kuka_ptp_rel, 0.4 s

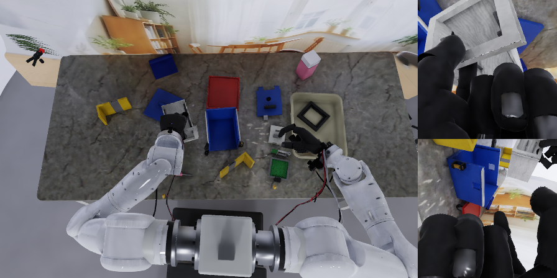R joints -111 -29 86 -102 30 -14 22, 373 -214 209, -4 100 5, -84 -6 54, 40, tips -18 -117 215, -6 -162 204, -25 -123 111, 3 -113 108, 6 -116 93. L joints 83 -50 -60 -135 79 40 -65, 391 145 221, 10 -51 -85, 94 33 -8, 6, tips 25 147 191, 31 155 179, -4 137 98, 19 125 96, 23 129 78. Camera -14 32 1277, 34 2 -94, 4 -100 0

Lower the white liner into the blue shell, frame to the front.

R: PTP_REL {A1 9.20, A2 -6.16, A3 -7.02, A4 5.28, A5 2.58, A6 1.76, A7 5.05}
R: GRIP(40.0)
L: PTP_REL {A1 -3.91, A2 -7.06, A3 6.30, A4 2.06, A5 6.84, A6 -2.36, A7 -2.19}
L: GRIP(0.0)
